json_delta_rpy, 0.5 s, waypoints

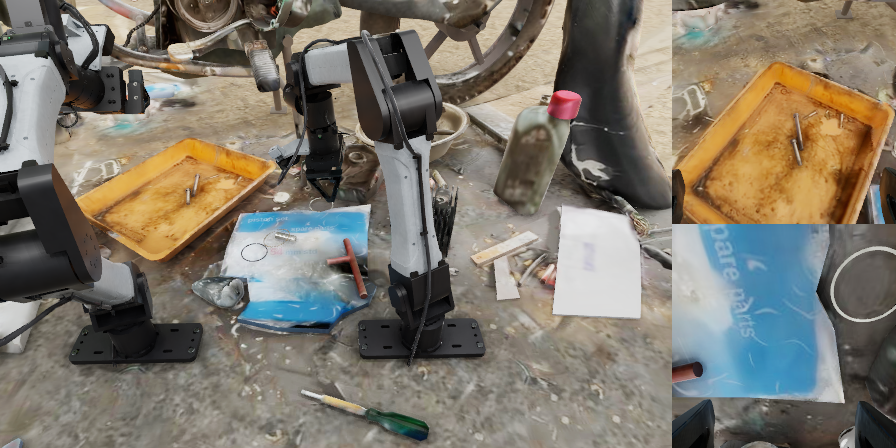R 309 -88 97, -4 -12 -99, 100 -10 -2, 68. L 278 272 304, 82 -2 -57, -1 -100 1, 98. Camera -448 -93 636, 76 0 -65, -1 -100 -1

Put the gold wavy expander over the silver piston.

{"right": {"position": {"x": -31.5, "y": 40.4, "z": 0.0}, "rotation": {"roll": -5.1, "pitch": -0.1, "yaw": -4.7}}, "left": {"position": {"x": 0.0, "y": -0.1, "z": 0.1}}}
